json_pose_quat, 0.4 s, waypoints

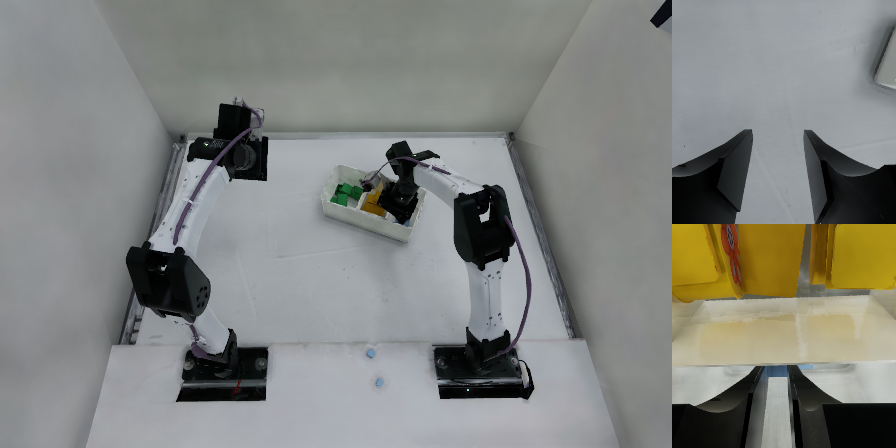R 403 -156 37, 8 19 -98, 91 -41 0, 15. L 412 243 238, 64 -1 -77, -8 -100 -5, 44. Camera -179 38 963, 52 0 -86, -1 -100 0
{"right": {"position": [0.403, -0.156, 0.037], "rotation": [0.055, -0.834, -0.542, -0.087], "gripper": 0.015}, "left": {"position": [0.412, 0.243, 0.238], "rotation": [0.009, -0.939, 0.044, -0.342], "gripper": 0.044}}

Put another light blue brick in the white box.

{"right": {"position": [0.395, -0.157, 0.043], "rotation": [0.063, -0.835, -0.541, -0.075], "gripper": 0.040}, "left": {"position": [0.412, 0.242, 0.238], "rotation": [0.011, -0.938, 0.047, -0.343]}}
